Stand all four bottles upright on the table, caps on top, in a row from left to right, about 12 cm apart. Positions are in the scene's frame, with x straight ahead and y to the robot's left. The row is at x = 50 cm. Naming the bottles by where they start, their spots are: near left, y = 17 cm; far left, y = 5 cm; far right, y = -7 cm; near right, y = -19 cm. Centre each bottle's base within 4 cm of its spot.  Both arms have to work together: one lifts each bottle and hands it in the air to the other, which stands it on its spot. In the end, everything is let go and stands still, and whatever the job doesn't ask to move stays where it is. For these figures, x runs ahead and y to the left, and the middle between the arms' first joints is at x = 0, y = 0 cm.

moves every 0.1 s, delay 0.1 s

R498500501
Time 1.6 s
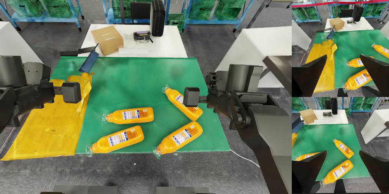C556 R560599324504567574600498496086 L433594325501562579600501498087

R494501504502498500500
R486503507504495501500
R479504510506493502500
R472505511508491503500
R467506511509489503500
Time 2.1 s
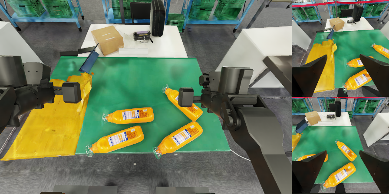C556 R554601328498562578600499503086 L433594325501562579600501498086

R462506510510487503500
R457507507511486504500
R453508502512484505500
R451508498512484505500
R450507493512483505500
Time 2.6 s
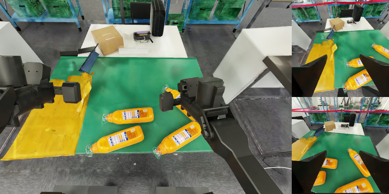C556 R533605332474546585596503527086 L433594325501562579600501498086

R451506487513483506500
R454505481513483506500
R456505476512483506500
R460504473511484506500
R465504471510485506500
